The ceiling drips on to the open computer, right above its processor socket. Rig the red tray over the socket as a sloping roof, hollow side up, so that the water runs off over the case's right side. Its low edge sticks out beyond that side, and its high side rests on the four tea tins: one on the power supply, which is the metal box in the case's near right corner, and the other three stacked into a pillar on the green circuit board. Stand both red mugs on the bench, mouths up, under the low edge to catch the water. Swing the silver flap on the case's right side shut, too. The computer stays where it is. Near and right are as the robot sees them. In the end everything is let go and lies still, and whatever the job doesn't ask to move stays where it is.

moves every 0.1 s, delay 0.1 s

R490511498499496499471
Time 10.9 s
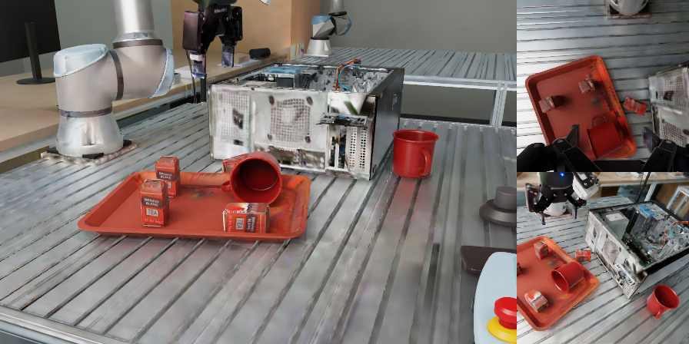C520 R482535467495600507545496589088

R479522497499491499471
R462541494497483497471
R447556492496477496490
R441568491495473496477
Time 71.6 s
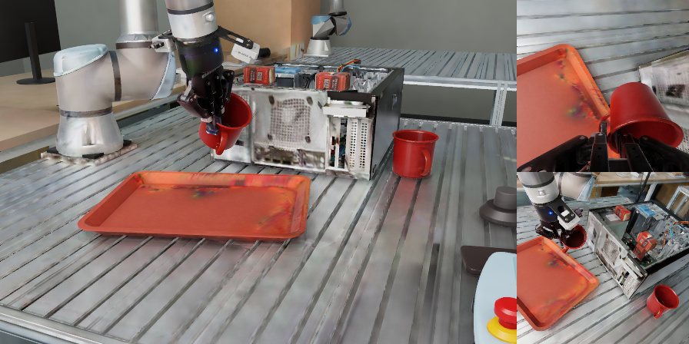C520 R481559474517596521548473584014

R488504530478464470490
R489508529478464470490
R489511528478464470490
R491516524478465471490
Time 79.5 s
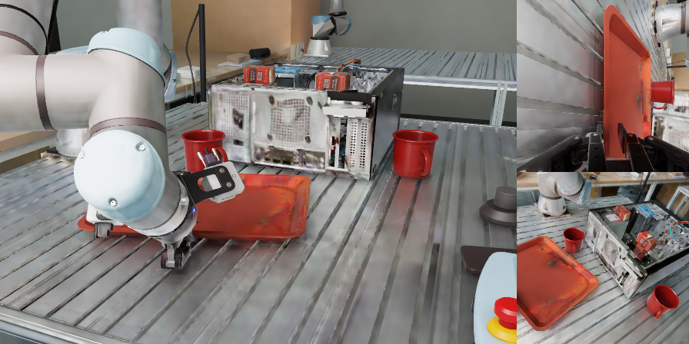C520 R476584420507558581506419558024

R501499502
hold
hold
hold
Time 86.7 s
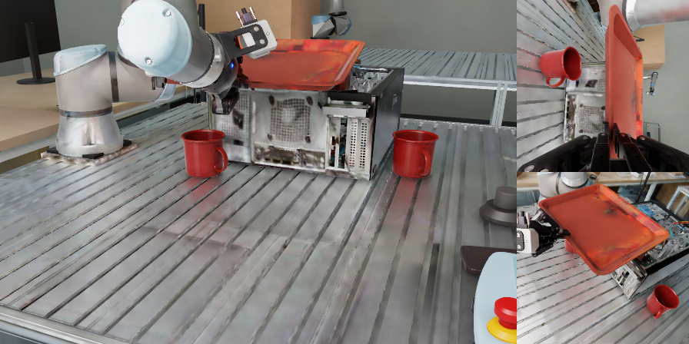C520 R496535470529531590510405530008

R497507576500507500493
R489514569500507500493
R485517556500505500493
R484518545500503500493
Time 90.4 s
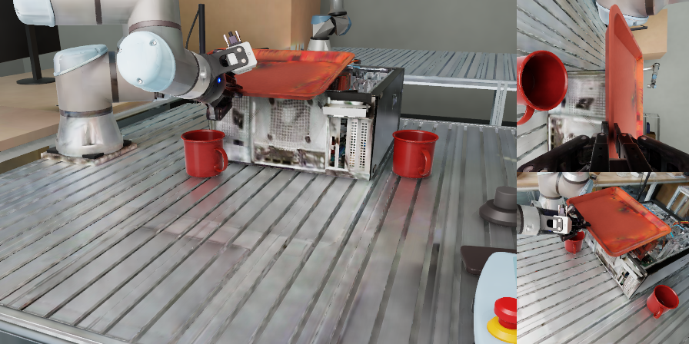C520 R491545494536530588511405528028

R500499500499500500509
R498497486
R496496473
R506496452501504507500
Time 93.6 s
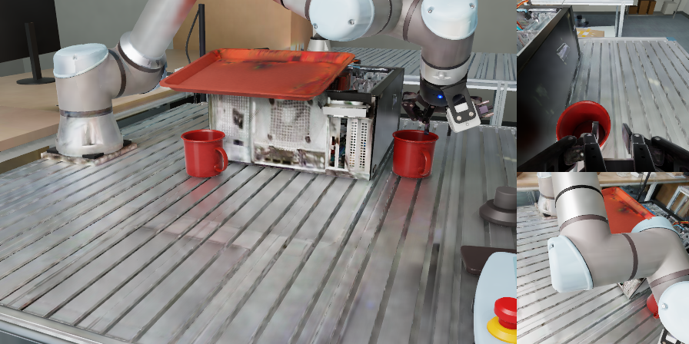C520 R590564486525574562593500463037

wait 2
R500510505
R501521510
R504528516
R506533522
R505526518
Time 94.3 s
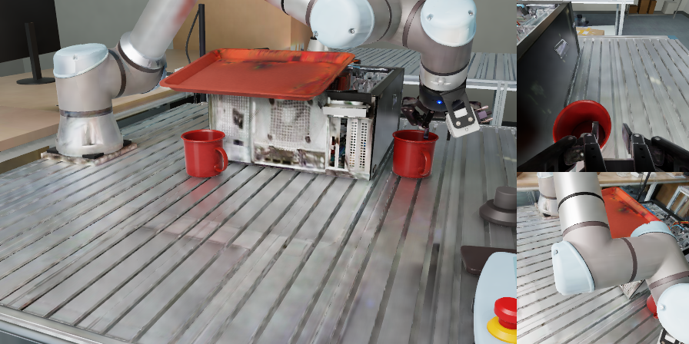C520 R590568489525575562593500463037

R504518514
R502511508
R501506505
R500503503
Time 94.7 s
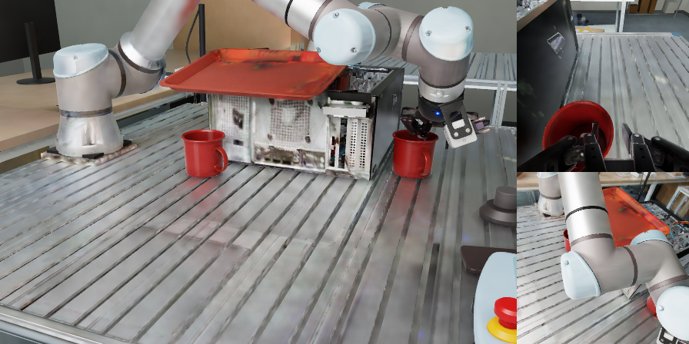C520 R591573492525575562593500463037

R499502502
hold
hold
hold
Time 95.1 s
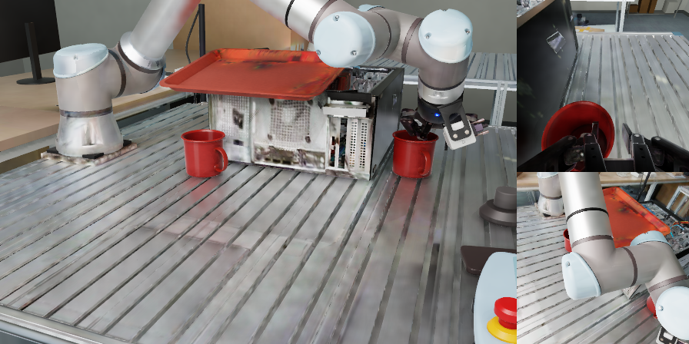C520 R591573492525574562593500463037

hold
hold
hold
R501499499500500500464
R501499499500500500464
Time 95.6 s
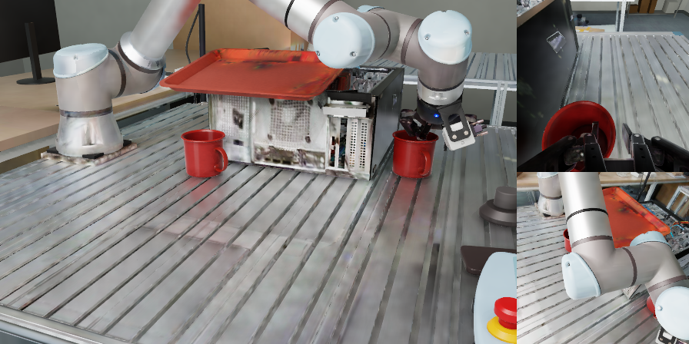C520 R591573492525574562593500463037

R501499499500500500464
hold
R500499499500500500471
R500500500500500500486
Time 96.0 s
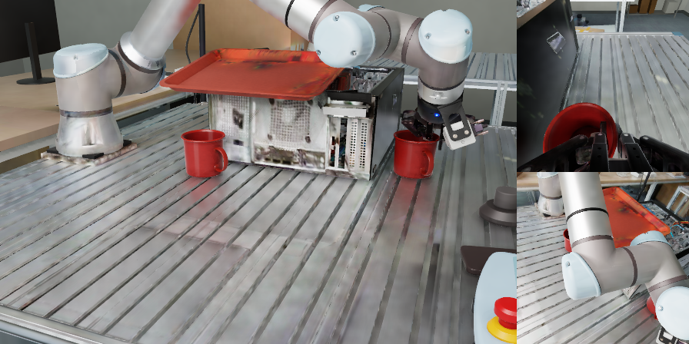C520 R591573492525574562593500463014

R499488496500500500487
R498476492500500500487
R491471470
R485467449
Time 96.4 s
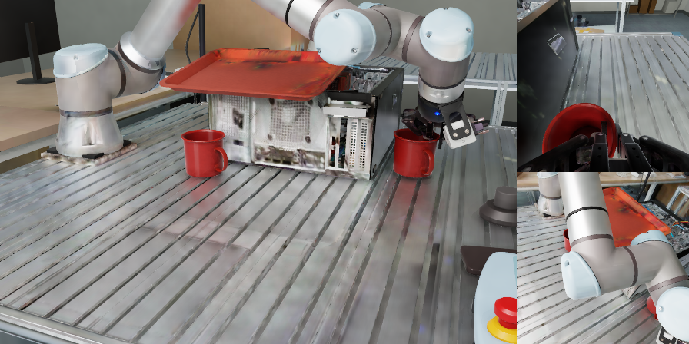C520 R591570491524574562593501463014

R478475427
R473485413
R459494411
R447503415
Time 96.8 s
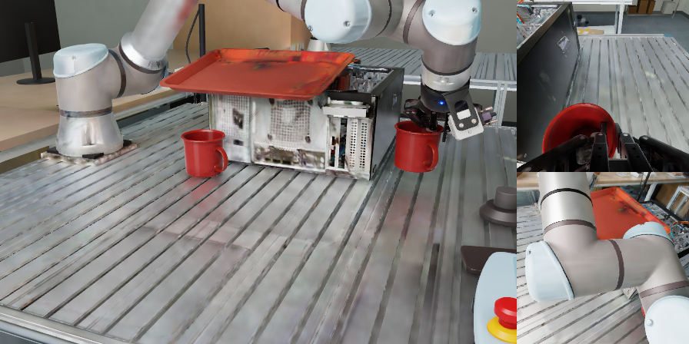C520 R586565473525574562593500463014

R429506434
R414507453
R403506478500499500490
R398503497
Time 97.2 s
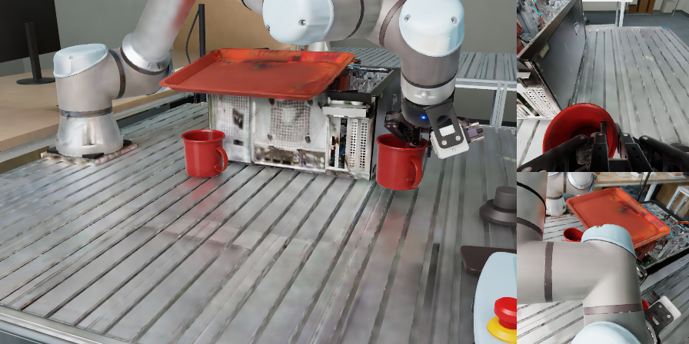C520 R566566457525574562593501463014

R396502514
R396502525
R397502535
R398502541
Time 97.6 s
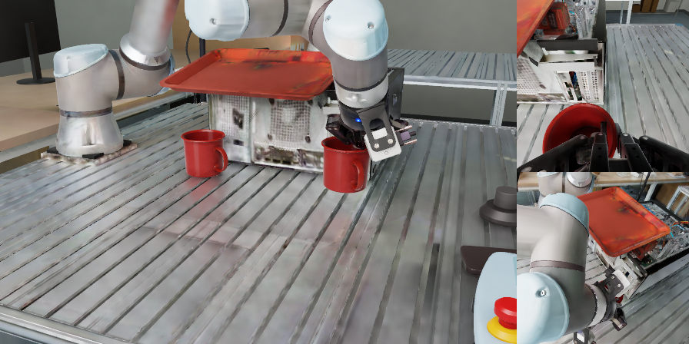C520 R544567460524574562593500463014

R406504548500499500490
R414505553
R438505552
R460506549
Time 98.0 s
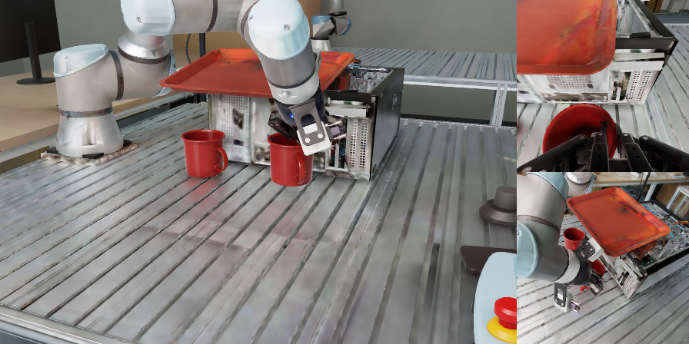C520 R522568471524574563593501464014

R478504536
R489503524
R495502514
R498501508
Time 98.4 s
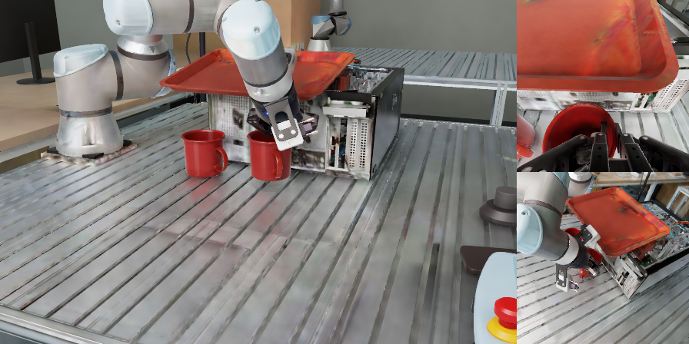C520 R517569479524574563593501464014

R499500504
R500500502
hold
hold
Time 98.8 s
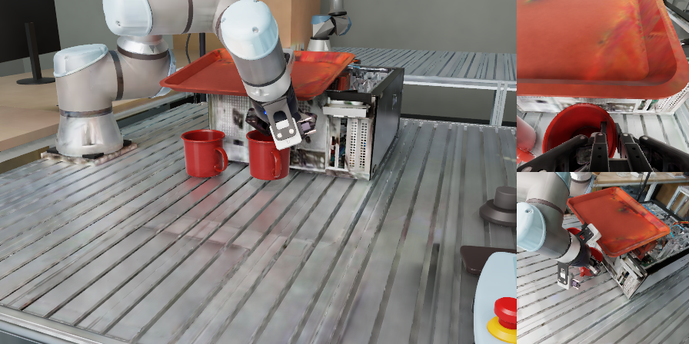C520 R517569480524574563593500464014

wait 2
R500504501499502502490
R499509502499505503490
R499511502499506504490
R498512503499505503490
R498511502500504502490
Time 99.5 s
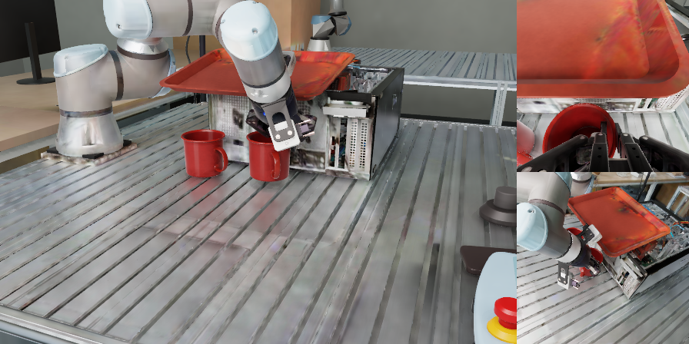C520 R517571481524575561592502461014

R499510501
R499508501
R499506500
R499504500
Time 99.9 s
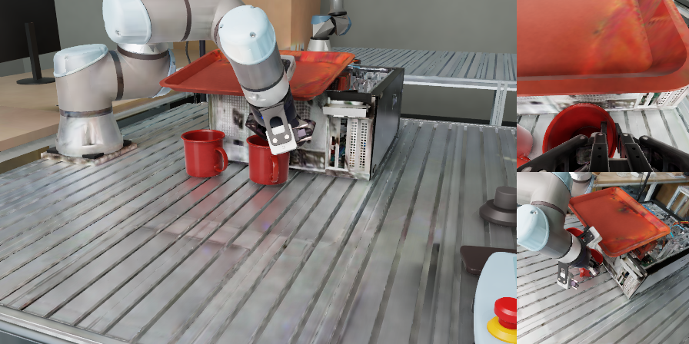C520 R516573481525576561591503459014

R499503500
R499502500
R499502500
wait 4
R500501500500500501523
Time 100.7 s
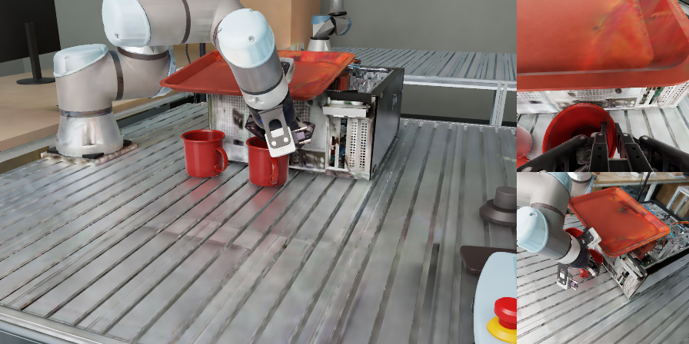C520 R516573481525575561591503459014

R500501500500500501523
R500501500500500501523
R500500500500499500523
R496490492500499500522
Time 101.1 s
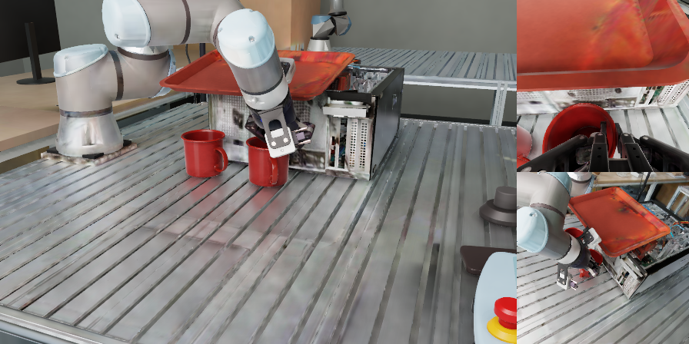C520 R516574481525575561591504458030

R494479484499499500506
R489465473
R486454464
R485451462
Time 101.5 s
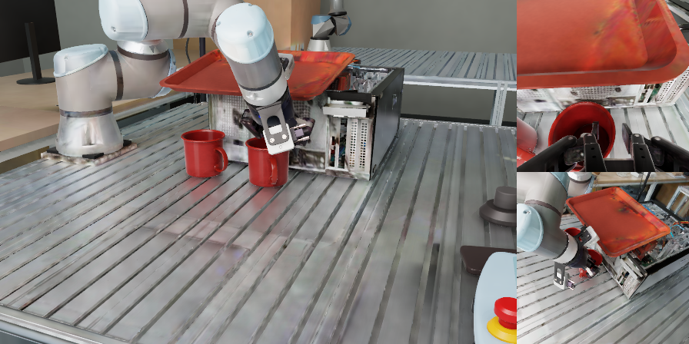C520 R514567476524576561591504459037

R484451462
R488462472
R492474481
R495484489
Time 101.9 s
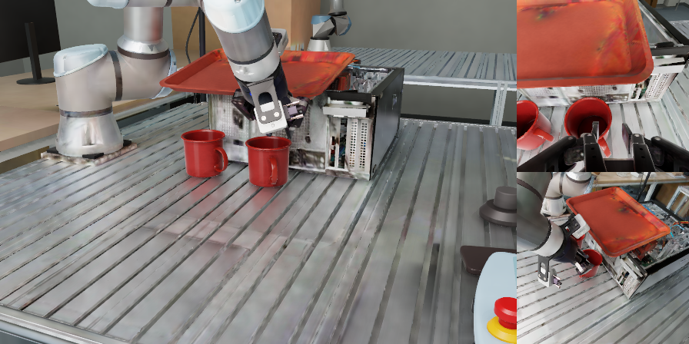C520 R511558469524576561591504459037

R498491494
R499495497
R500496498
R500497499
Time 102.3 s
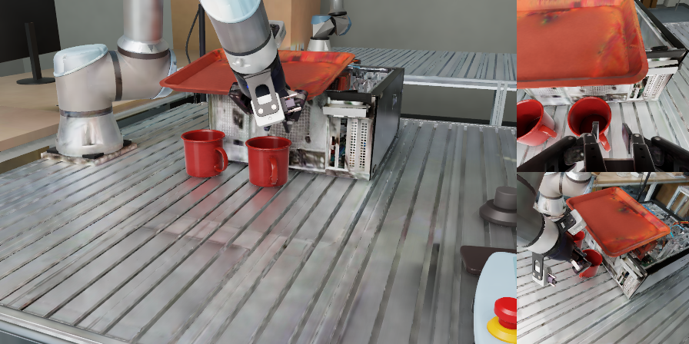C520 R511557468524576561591504459037

hold
hold
hold
hold
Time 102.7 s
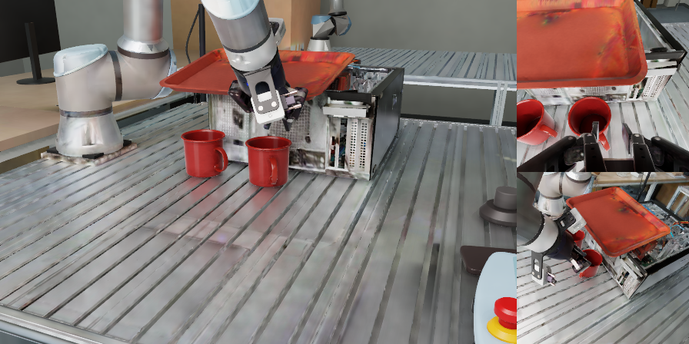C520 R511556467524576560591503459037

hold
hold
hold
hold
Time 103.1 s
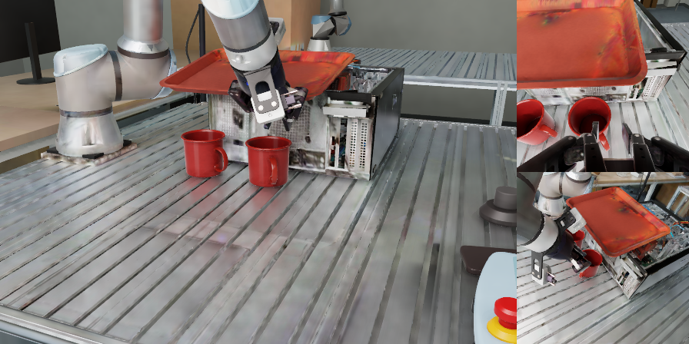C520 R511556467524576560591503459037

hold
hold
hold
hold
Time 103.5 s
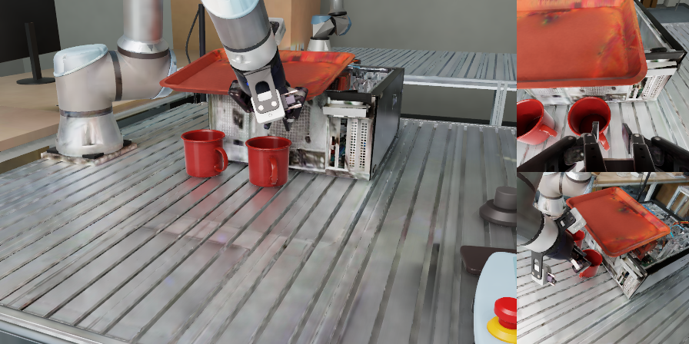C520 R511556467524576560591503459037

hold
hold
hold
hold
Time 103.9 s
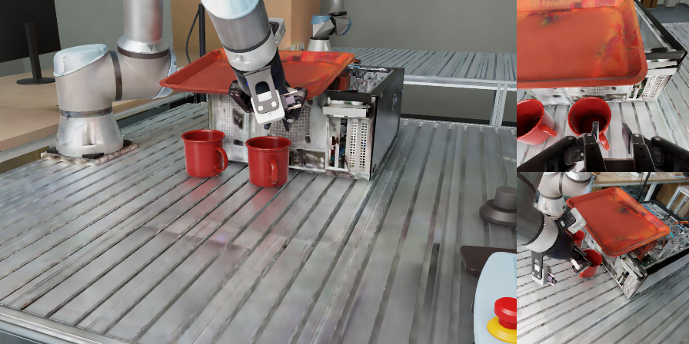C520 R511556467524576560591503459037

done
